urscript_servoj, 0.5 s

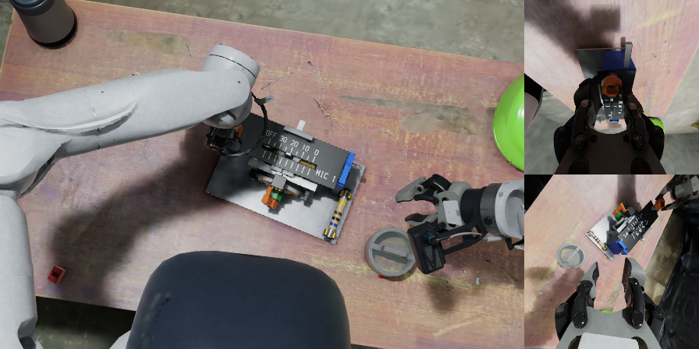R joints 39 -14 -56 -108 -93 -38 -36, 329 -231 244, 0 69 -73, 78 46 43, 43. L joints -4 -71 20 -78 -157 41 57, 433 76 164, -1 -1 -100, 97 -26 -1, 34. Camera 181 -15 1303, 15 2 -99, 15 -99 0
servoj([0.6751, -0.2457, -0.9808, -1.8780, -1.6318, -0.6597, -0.6345]) # right
rq_move(165) # right
servoj([-0.0619, -1.2470, 0.3414, -1.3613, -2.7450, 0.7157, 0.9929]) # left
rq_move(183) # left

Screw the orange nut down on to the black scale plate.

rq_move(167) # right
servoj([-0.0479, -1.2542, 0.3452, -1.3477, -2.7286, 0.7139, 0.9800]) # left
rq_move(255) # left
